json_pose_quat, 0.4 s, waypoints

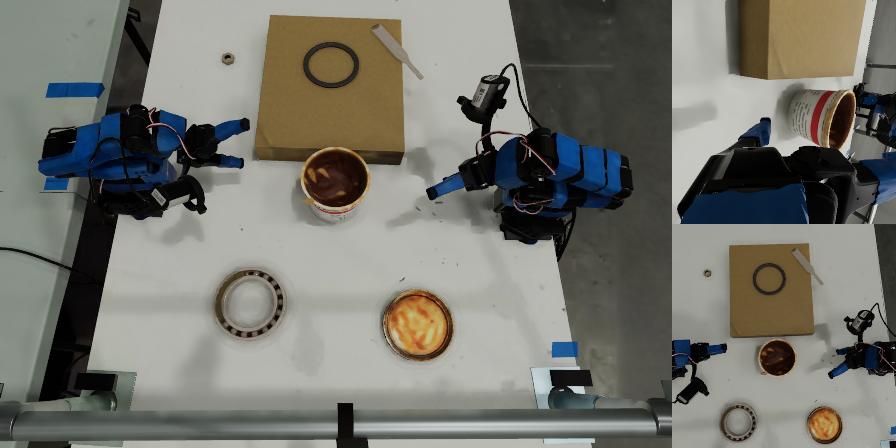R 10 -179 79, 6 55 -83, 56 -71 -43, 103. L 29 152 86, 12 -74 -66, 8 -65 75, 103. Camera -280 -16 660, 34 1 -94, 7 -100 1
{"right": {"position": [0.010, -0.179, 0.079], "rotation": [0.269, -0.918, -0.270, -0.112], "gripper": 0.103}, "left": {"position": [0.029, 0.152, 0.086], "rotation": [0.411, 0.909, 0.061, 0.041], "gripper": 0.103}}

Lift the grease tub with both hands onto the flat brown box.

{"right": {"position": [0.006, -0.127, 0.112], "rotation": [0.302, -0.932, -0.184, -0.075], "gripper": 0.073}, "left": {"position": [0.016, 0.112, 0.112], "rotation": [0.376, 0.926, 0.003, 0.032], "gripper": 0.072}}
